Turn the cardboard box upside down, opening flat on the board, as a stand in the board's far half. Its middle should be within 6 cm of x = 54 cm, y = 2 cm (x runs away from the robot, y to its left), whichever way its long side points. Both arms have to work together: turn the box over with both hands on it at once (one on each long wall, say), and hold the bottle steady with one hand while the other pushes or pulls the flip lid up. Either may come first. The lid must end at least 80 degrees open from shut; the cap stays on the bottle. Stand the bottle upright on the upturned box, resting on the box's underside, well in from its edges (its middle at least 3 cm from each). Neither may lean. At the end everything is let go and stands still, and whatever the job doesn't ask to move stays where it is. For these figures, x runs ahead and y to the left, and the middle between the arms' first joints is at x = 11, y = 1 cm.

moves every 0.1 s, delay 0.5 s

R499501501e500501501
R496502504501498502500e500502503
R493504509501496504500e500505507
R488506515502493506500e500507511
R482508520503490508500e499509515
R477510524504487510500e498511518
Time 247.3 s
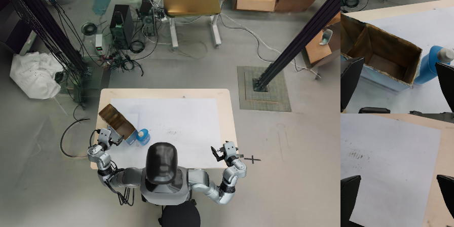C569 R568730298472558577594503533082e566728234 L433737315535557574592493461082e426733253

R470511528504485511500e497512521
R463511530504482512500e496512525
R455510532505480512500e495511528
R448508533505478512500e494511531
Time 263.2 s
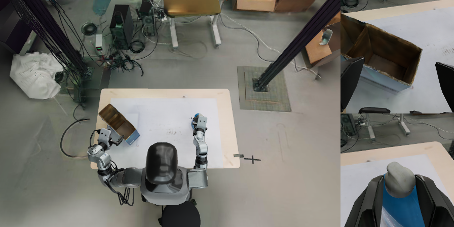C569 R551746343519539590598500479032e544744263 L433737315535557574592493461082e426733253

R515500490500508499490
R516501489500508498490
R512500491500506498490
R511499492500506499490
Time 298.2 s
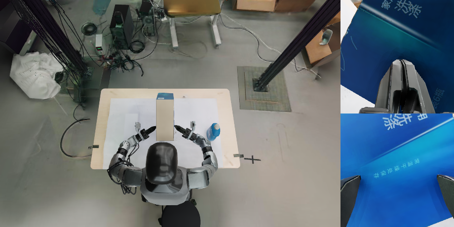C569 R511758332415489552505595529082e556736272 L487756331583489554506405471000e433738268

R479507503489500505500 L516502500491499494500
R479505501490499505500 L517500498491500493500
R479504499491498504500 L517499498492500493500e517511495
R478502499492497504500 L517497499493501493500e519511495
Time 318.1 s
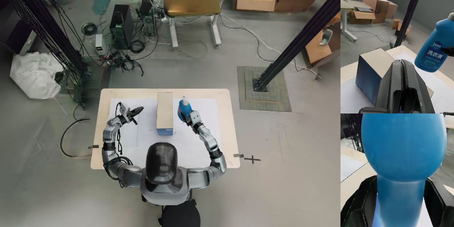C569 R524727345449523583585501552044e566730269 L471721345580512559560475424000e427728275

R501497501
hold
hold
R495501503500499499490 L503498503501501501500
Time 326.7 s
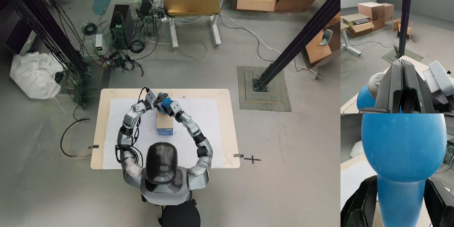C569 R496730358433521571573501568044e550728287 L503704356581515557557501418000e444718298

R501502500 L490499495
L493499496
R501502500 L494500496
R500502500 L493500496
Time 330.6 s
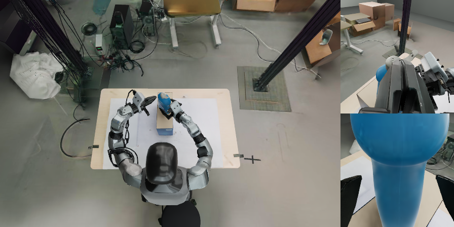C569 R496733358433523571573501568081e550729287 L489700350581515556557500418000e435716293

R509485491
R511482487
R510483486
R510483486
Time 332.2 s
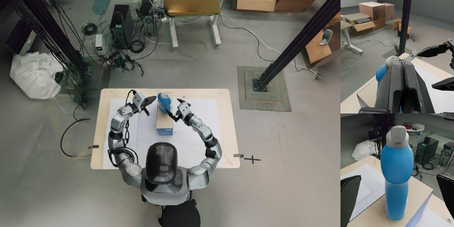C569 R506712347433520571572499569082e560723285 L489700350581515556557500418000e435716293

R502503501
R502503501
R502502500
R501502500
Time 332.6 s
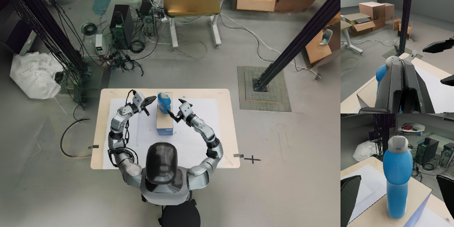C569 R507709346432520571572499569082e561721285 L489700350581515556557500418000e435716293

hold
hold
hold
hold
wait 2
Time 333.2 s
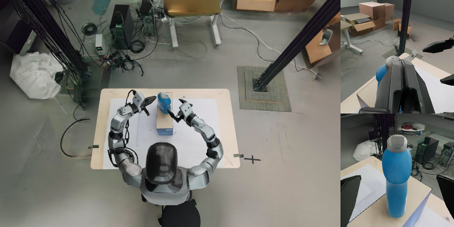C569 R508709346432521571572500569082e561721285 L489700350581515556557500418000e435716293

hold
hold
hold
hold
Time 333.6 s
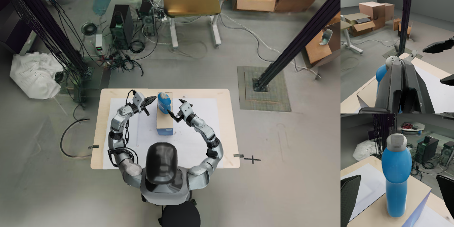C569 R508710346433521571572500569082e561721285 L489700350581515556557500418000e435716293

hold
hold
hold
hold
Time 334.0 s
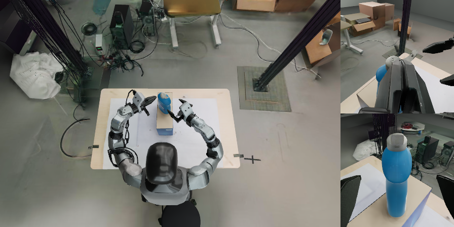C569 R508710346433521571572500569082e561721285 L489700350581515556557500418000e435716293

done
